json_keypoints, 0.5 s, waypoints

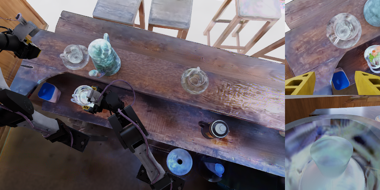R 200 236 156, -11 98 -19, 99 11 -1, 74. L 283 460 375, 40 -13 -91, -29 -96 0, 51. Camera 117 -99 1121, 21 9 -97, 40 -91 0
{"right": {"points": [212.5, 119.2, 178.9, 153.2, 231.2, 156.2, 246.2, 241.2, 154.9]}, "left": {"points": [234.6, 475.0, 483.5, 272.7, 425.9, 374.9, 293.3, 494.0, 374.6]}}

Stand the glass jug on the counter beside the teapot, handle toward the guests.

{"right": {"points": [197.6, 61.3, 299.1, 191.0, 183.2, 284.7, 243.1, 174.6, 285.5]}, "left": {"points": [234.4, 475.8, 483.0, 272.5, 426.6, 374.4, 293.3, 494.9, 374.2]}}
